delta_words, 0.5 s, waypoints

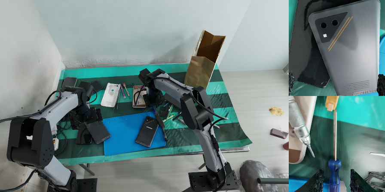R 52 844 497, 1 100 0, 96 -1 29, 32. L -267 802 370, 0 100 -5, 93 2 36, 94. Camera 864, 0 83 56, 100 0 0

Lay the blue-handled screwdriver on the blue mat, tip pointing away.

R left 1 down 8 near 1 tipaway 0 close 1 L right 16 away 9 tipaway 2 ccw 12 tipleft 4 open 1
